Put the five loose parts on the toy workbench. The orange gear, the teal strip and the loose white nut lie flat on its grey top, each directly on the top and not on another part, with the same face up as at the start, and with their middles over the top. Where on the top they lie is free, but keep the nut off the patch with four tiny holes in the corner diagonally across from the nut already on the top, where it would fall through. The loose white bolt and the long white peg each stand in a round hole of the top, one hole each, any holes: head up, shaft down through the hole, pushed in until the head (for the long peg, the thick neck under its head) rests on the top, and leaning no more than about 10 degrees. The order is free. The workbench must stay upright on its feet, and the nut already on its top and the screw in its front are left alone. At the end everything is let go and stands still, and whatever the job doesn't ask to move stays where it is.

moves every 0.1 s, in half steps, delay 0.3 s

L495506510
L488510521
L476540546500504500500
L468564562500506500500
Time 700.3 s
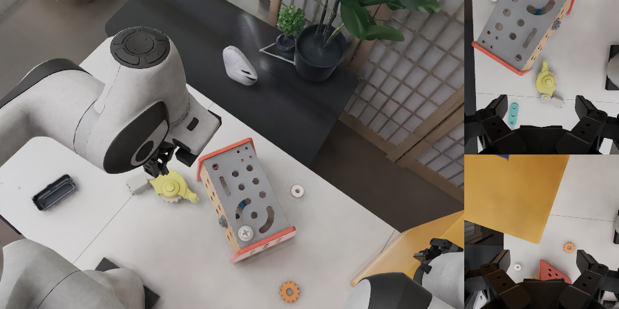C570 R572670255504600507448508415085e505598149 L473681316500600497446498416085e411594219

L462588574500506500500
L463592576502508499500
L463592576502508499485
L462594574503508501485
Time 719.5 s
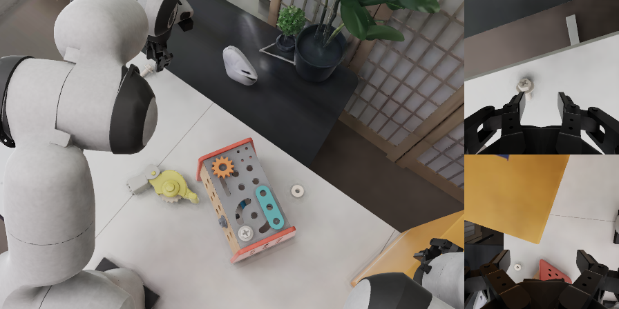C570 R572670255504600507448508415085e505598149 L443738406479597485558500419042e447618310

L502494499
hold
hold
hold
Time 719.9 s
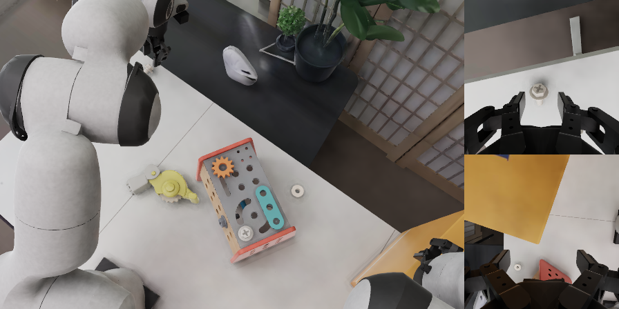C570 R572670255504600507448508415085e505598149 L442740410479596483562500422042e447624314

hold
L498510501
L494522502500496500500
L493536504500494500500
L492540507500494500500
L498534507
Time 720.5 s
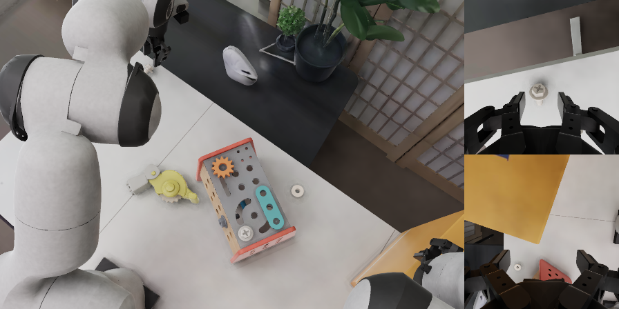C570 R572670255504600507448508415085e505598149 L442741410479596483563500422042e447625315

L499526504
L501518504
L501512502
L501504504500498500460
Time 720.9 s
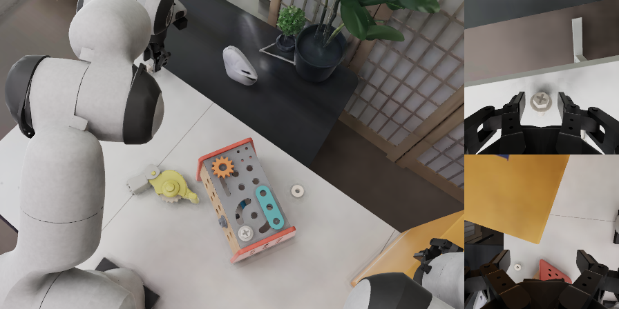C570 R572670255504600507448508415085e505598149 L440748410480596483566500424042e447629317

L501502504500498500460
L501502502500500500461
L500502500500500500470
L501500502500500500479
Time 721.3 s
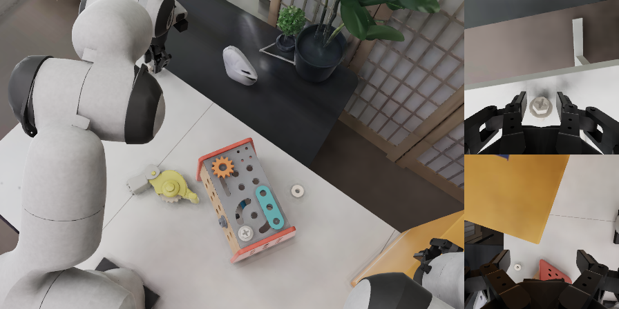C570 R572670255504600507448508415085e505598149 L440750410480596483566500425030e447630317

L501502502500500500482
L501502502500500500482
L511488490499502498482
L522474478
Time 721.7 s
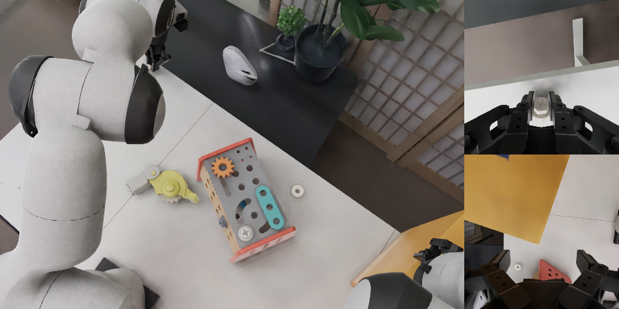C570 R572670255504600507448508415085e505598149 L440750410480596483566500425018e448629317

L548454448506510492490
L565444429513518487490
L575442409518528477490
L570442408520536472490
L564436410519540464490
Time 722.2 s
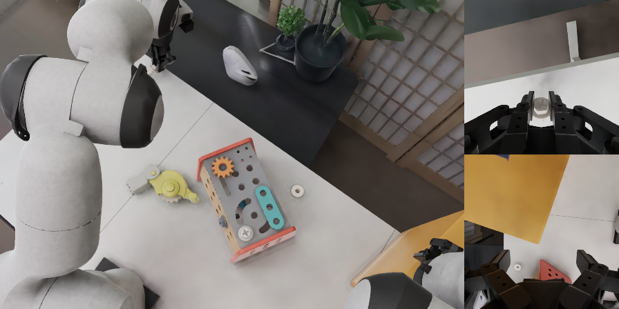C570 R572670255504600507448508415085e505598149 L448744405483598486562499421018e448621311

L564432410516542461490
L564428410513544458490
L565428412511544458490
L563426411507542458490
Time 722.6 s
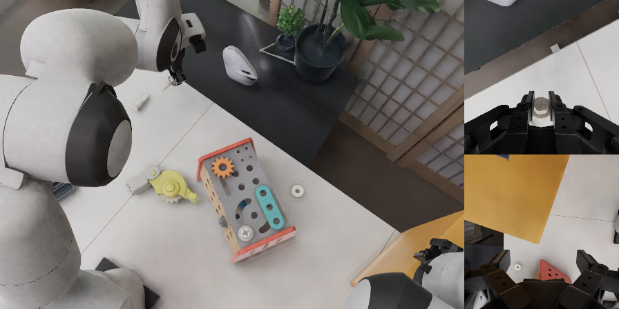C570 R572670255504600507448508415085e505598149 L464731387503600501538500407018e443601292

L562422409504542456490
L559422408500544456490
L559428406498544456490
L561436405492542458490
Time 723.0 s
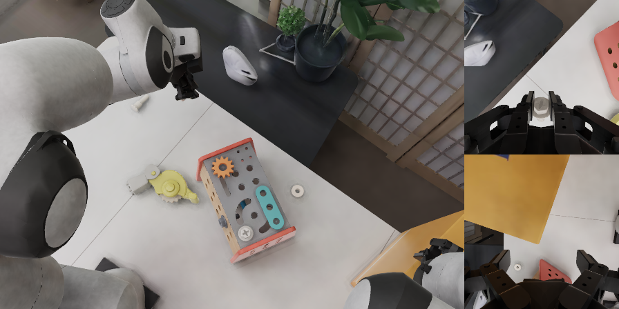C570 R572670255504600507448508415085e505598149 L478715368534594501506499400018e437591273

L562440403490542459490
L564454398486542460490
L568464395485542461490
L567490399485536469490
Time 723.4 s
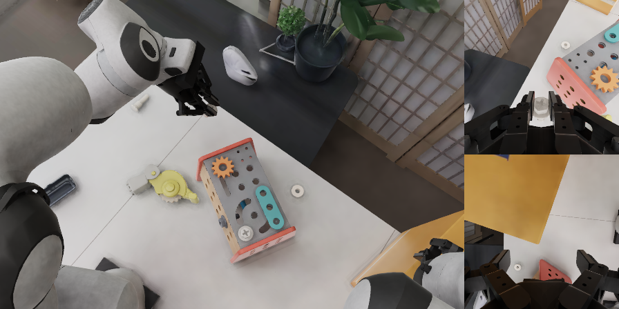C570 R572670255504600507448508415085e505598149 L491701348559579483473499404018e435587260

L565506406485528475490
L548524435491516486490
L529530462495510491490
L508516491
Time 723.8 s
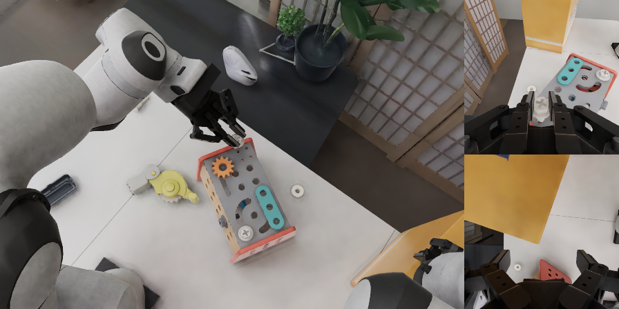C570 R572670255504600507448508415085e505598149 L507695324568557454444499417019e435588261

L503504497
L501496502
hold
hold
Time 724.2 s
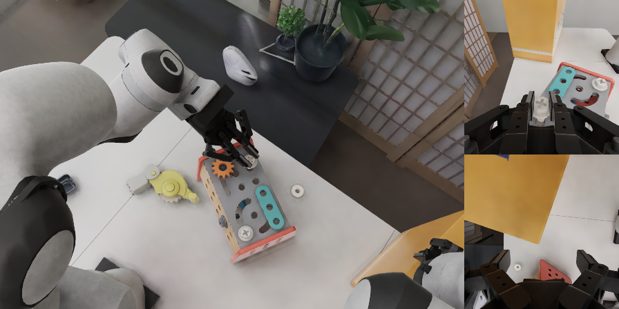C570 R572670255504600507448508415085e505598149 L510699319568553449441500420019e437588264

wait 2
L499504498
L501510497503500501490
L501514497
L504512499
L503512501
L501514504
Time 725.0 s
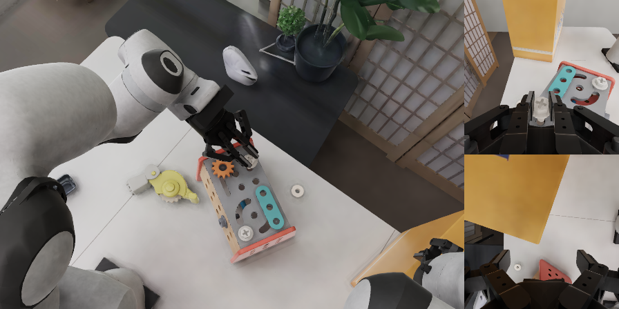C570 R572670255504600507448508415085e505598149 L510700319568554450441500420019e437588264

L501516502
L503514501
L503516501
L503514501
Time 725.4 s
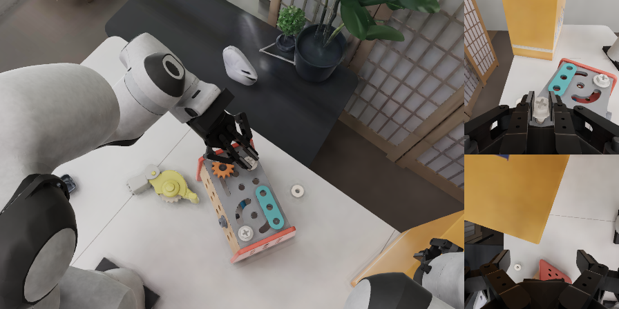C570 R572670255504600507448508415085e505598149 L510702319568554450441500420019e438589265

L501516502
L501516502
L503516501
L503516501
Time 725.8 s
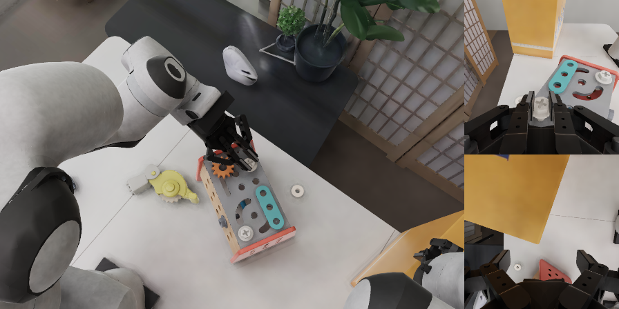C570 R572670255504600507448508415085e505598149 L510705319568554450441500420019e438589267

L503514501
L501514502
L503516501
L503516501
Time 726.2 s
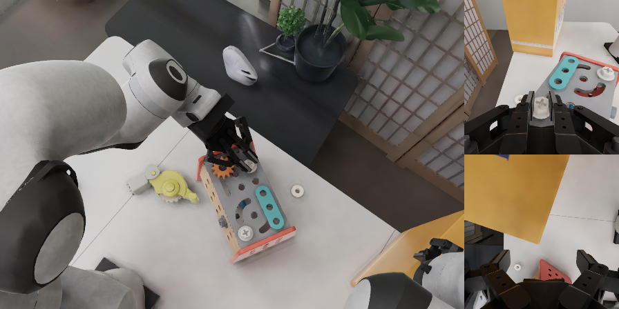C570 R572670255504600507448508415085e505598149 L510708319568554450441500420019e439590269

L503516501
L501512502
L501512502
L503512501
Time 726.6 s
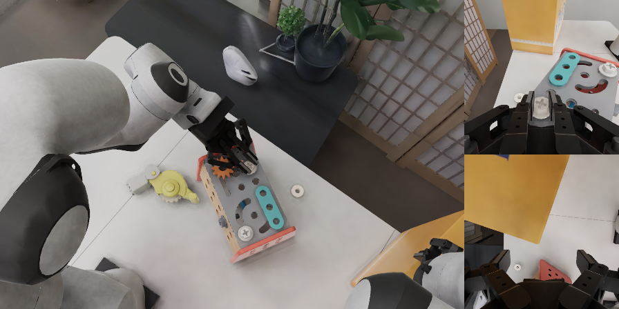C570 R572670255504600507448508415085e505598149 L510710318568554450441500420019e439590271

L503512501
L501512502
L500500500
hold
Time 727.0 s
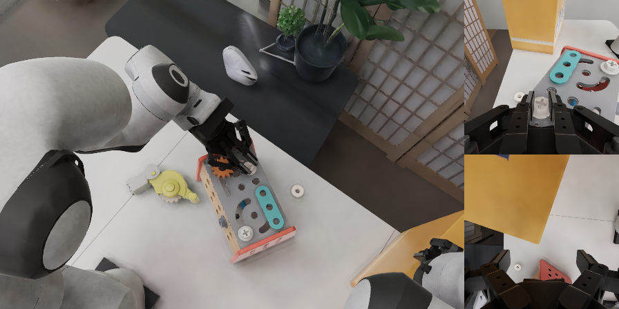C570 R572670255504600507448508415085e505598149 L511711319568554450441500419019e439591272

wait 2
L500502500500500500518
L500500500500500500518
L500500500500500500518
L500500500500500500510
hold
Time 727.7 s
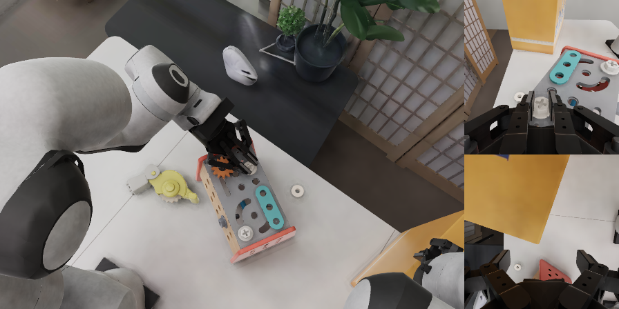C570 R572670255504600507448508415085e505598149 L511711319568554450441500419022e439591272

hold
hold
L490482508500498500500
L480464515501494502500
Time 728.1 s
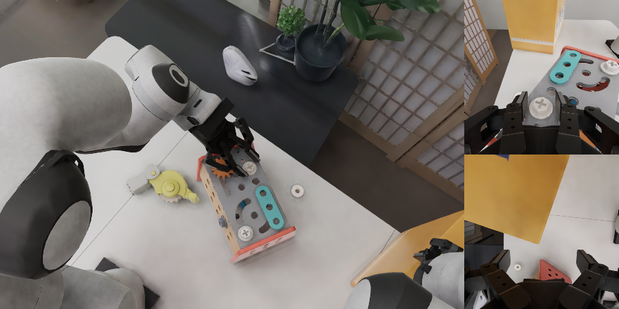C570 R572670255504600507448508415085e505598149 L511711319568554450441500419036e439590271

L442458541504480505500
L411468560505468509500
L390496574506452513500
L395512576506444517500
L403532575505440520500
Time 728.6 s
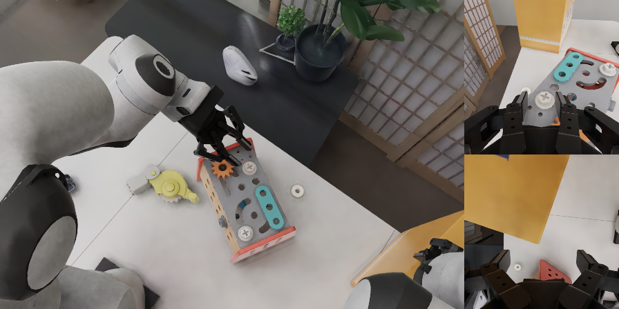C570 R572670255504600507448508415085e505598149 L503705325571557459450500414036e436589266

L406538572504442518500
L405552575502440518504
L406560572498440520500
L410568571496440518505
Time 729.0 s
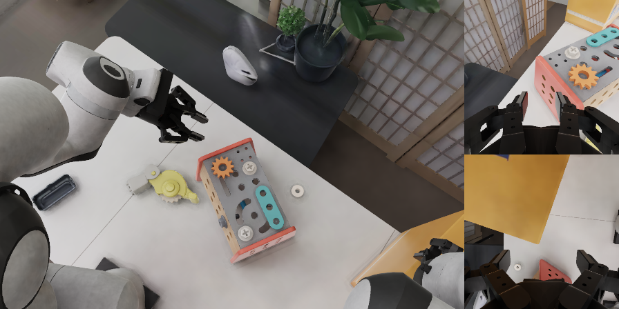C570 R572670255504600507448508415085e505598149 L480708342573567492490500401036e432587259

L408568572494440519500
L406568570493440517500
L405566568491440518500
L406566566490446514500
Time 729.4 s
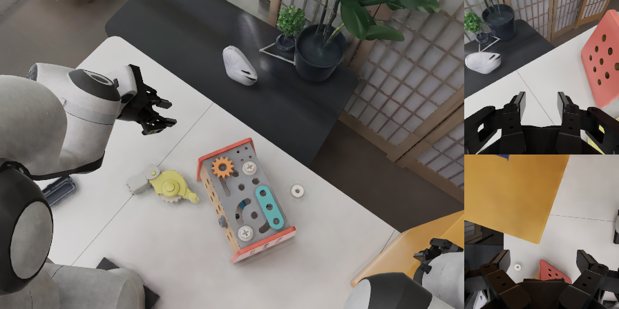C570 R572670255504600507448508415085e505598149 L459721357559578522535499406042e431588265

L409562561489452512500
L435550545494468506500
L457538529497482503500
L487518513498494501500
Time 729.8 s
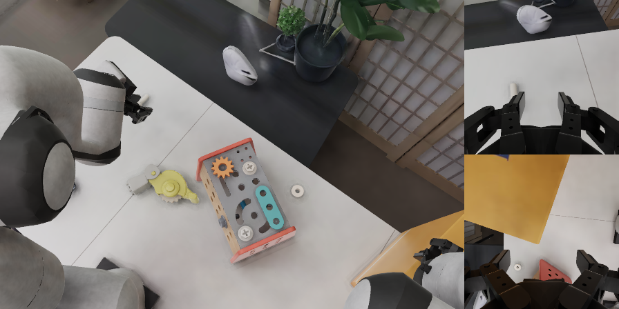C570 R572670255504600507448508415085e505598149 L436736372534586537574500433043e432594281

L494506506
hold
hold
hold
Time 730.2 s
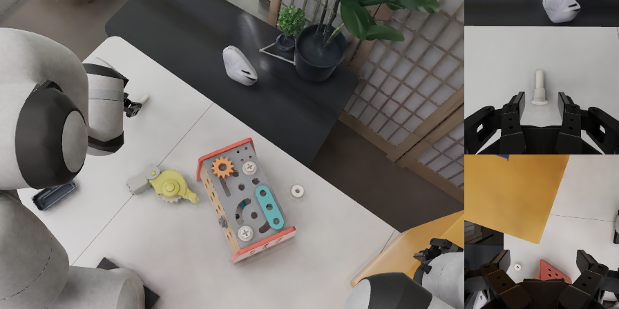C570 R572670255504600507448508415085e505598149 L431741376530588538579500439043e433598289

L498512501
L498522501500498500500
L497536503
L496538506
L496534506
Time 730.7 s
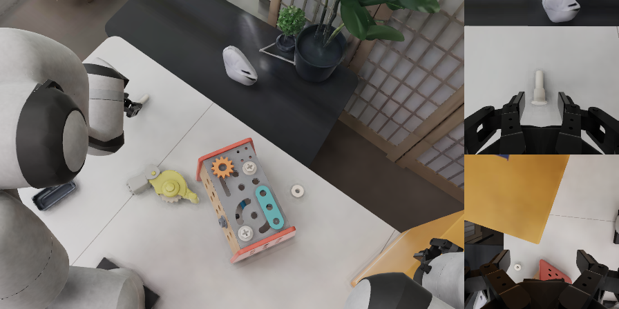C570 R572670255504600507448508415085e505598149 L431743375529588538579500439043e433599291

L499528504
L501518504
L501512504
L499506503502498499460
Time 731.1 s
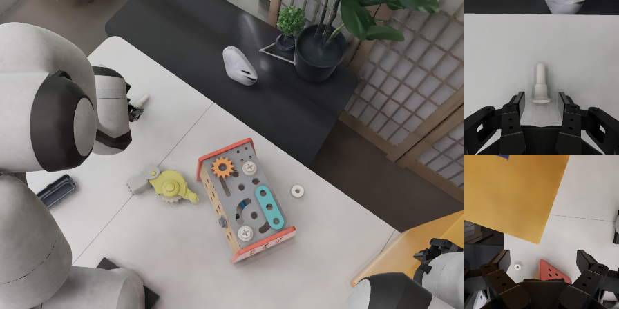C570 R572670255504600507448508415085e505598149 L430749375529588538579500439043e433602295

L499504503500498500460
L499502503500500500461
L499502503500500500470
L501502502500500500476
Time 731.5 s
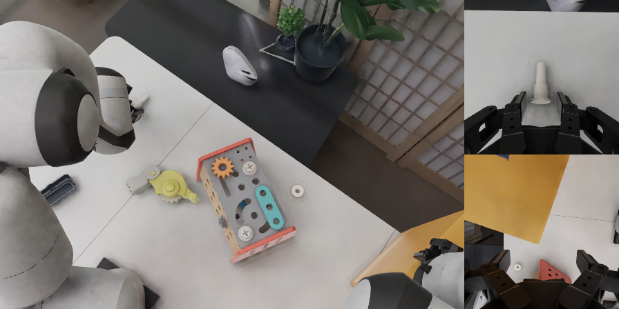C570 R572670255504600507448508415085e505598149 L430751376529588538580500440035e433603297

L500502500500500500476
L500502500500500500476
hold
L510486492
L519470483
L545442457
L562426441
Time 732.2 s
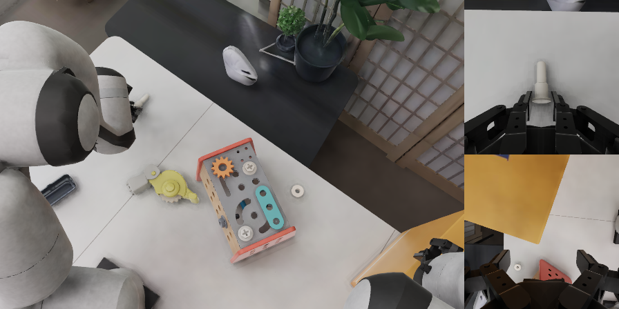C570 R572670255504600507448508415085e505598149 L430751376529588538580500440024e433603296

L575422428
L575422430
L568426434
L565428438
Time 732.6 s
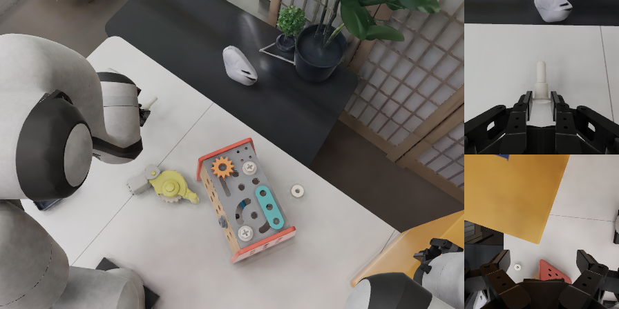C570 R572670255504600507448508415085e505598149 L442738366529588539580500440024e435594281

L556438447495502504490
L551446451492504507490
L545450457485506511490
L545448453482506515490
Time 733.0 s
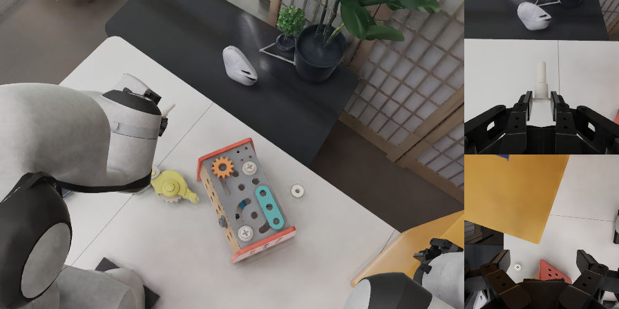C570 R572670255504600507448508415085e505598149 L457723354529588538579500439024e436588260

L549442445472510524490e526506383
L557434438465514533490e538512390
L564426427456516545490e543516416
L567424431457518546490
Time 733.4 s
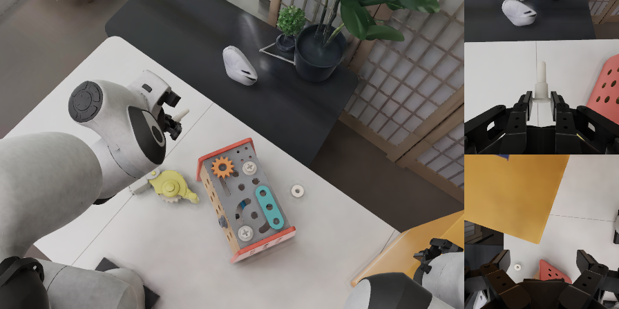C570 R572670255504600507448508415085e505598149 L465716347525592529576499435024e436587245

L576436432459518546490
L573450424459518548490
L580462418462520551490
L579470416464520550490
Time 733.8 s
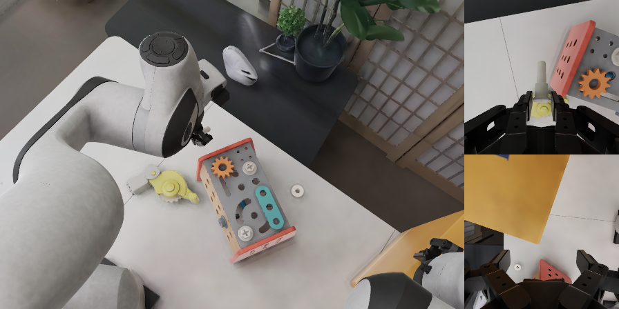C570 R572670255504600507448508415085e505598149 L480701332498600498566500425024e442589233

L577490410468520553490
L576498413469518553490
L571512419475516551490
L565518425480516547490
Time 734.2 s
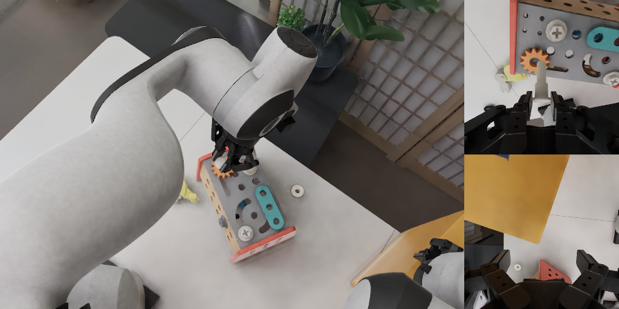C570 R572670255504600507448508415085e505598149 L496694313460588475553499415024e446589251

L545520447488512534490e572570592
L531514466494508521490
L509500495498502507490
L499496503
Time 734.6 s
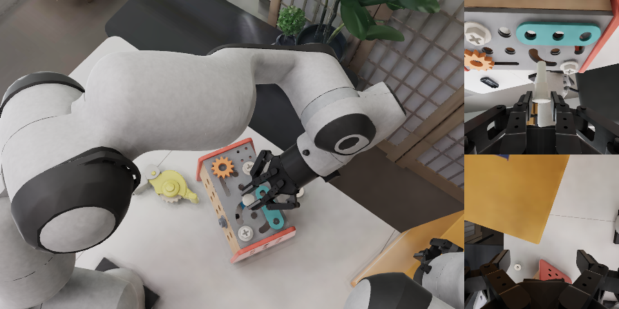C570 R572670255504600507448508415085e505598149 L510698294430564467542499409024e455600286

L496500506
hold
hold
hold
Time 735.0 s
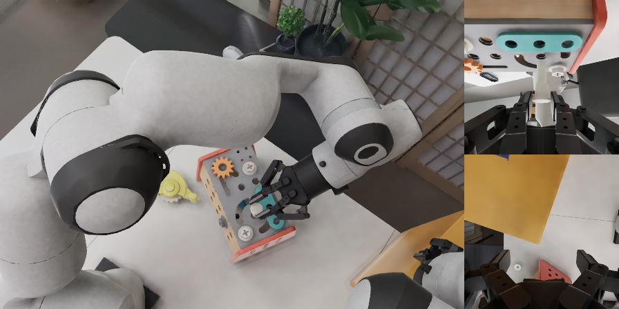C570 R572670255504600507448508415085e505598149 L513699292426559467540499409024e461605290

hold
hold
hold
hold
